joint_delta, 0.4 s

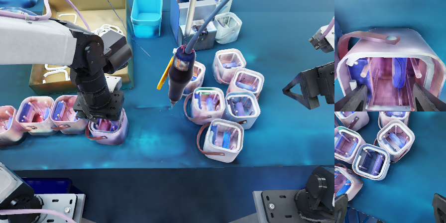R joints -6 48 51 -62 -16 -24, 211 -285 214, 52 22 -83, 38 -93 -1, 89. L joints -35 94 56 -54 0 -28, 213 164 67, -4 2 -100, -12 -99 -1, 48. Camera -71 16 557, 53 -2 -85, -2 -100 1

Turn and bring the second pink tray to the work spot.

R500500500500500500501 L500482514474497500488
